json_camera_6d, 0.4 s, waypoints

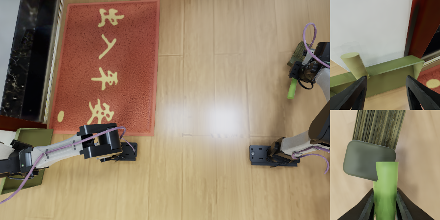R 576 -164 918, 19 -16 97, 93 33 -13, 24. L -592 157 803, -74 -15 66, 40 -88 24, 50. Camera 1001, -13 -19 -97
{"right": {"position": [0.576, -0.164, 0.918], "rotation": [0.301, -0.931, -0.208, 0.935, 0.331, -0.131], "gripper": 0.024}, "left": {"position": [-0.592, 0.157, 0.803], "rotation": [-0.541, -0.443, -0.715, 0.400, -0.883, 0.245], "gripper": 0.050}}

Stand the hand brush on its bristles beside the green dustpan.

{"right": {"position": [0.524, -0.220, 0.897], "rotation": [0.335, -0.892, -0.303, 0.939, 0.344, 0.025], "gripper": 0.000}, "left": {"position": [-0.575, 0.094, 0.812], "rotation": [-0.422, -0.585, -0.693, 0.646, -0.730, 0.223], "gripper": 0.052}}
